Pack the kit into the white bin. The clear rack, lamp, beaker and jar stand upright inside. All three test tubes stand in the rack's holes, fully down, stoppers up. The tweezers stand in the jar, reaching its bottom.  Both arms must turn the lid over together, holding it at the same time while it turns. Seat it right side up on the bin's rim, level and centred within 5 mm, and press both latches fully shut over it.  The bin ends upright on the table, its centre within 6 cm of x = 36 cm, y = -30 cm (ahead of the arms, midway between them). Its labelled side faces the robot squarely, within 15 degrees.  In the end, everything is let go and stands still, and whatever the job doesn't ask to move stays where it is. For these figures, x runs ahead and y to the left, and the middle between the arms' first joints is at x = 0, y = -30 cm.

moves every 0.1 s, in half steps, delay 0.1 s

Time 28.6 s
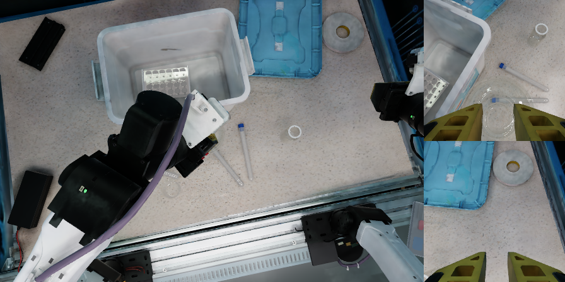C581 R588633300495574567600501506014 L498625277550576542564500423022

L501504576491510502500
L502516572493510503500
L504520552493510503500
L503528556494510501500
L501534564494510501500
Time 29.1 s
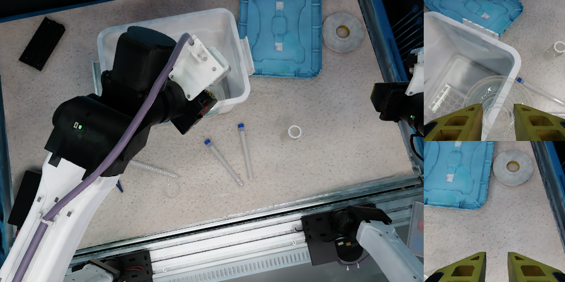C581 R588633300495574567600501506014 L498620293550576542564501423022

L502540582496508501500
L499542565494508501500
L500552559492508500500
L502556560492510500500
L503562574494510499500
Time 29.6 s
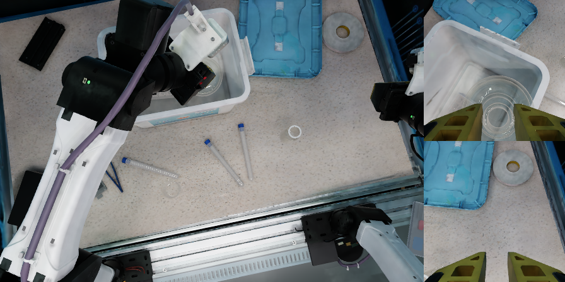C581 R588633300495574567600501506014 L498623306549576543563503423022

L503558558492510498500
L501566555494508499500
L506566558496510497500
L510568571501510496500
L508560559501508496500
